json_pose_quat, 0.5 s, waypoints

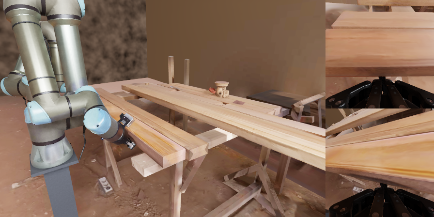R 302 -381 8, 56 47 -68, 32 -88 -34, 1. L 305 608 -43, 65 -4 -76, 0 -100 5, 1. Camera -16 -1124 463, 52 78 -34, 83 -56 0
{"right": {"position": [0.302, -0.381, 0.008], "rotation": [0.223, -0.911, -0.096, -0.332], "gripper": 0.001}, "left": {"position": [0.305, 0.608, -0.043], "rotation": [0.022, 0.938, 0.006, 0.346], "gripper": 0.001}}

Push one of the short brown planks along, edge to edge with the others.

{"right": {"position": [0.308, -0.387, 0.012], "rotation": [0.222, -0.911, -0.096, -0.333], "gripper": 0.000}, "left": {"position": [0.312, 0.604, -0.037], "rotation": [0.021, 0.937, 0.005, 0.349], "gripper": 0.000}}
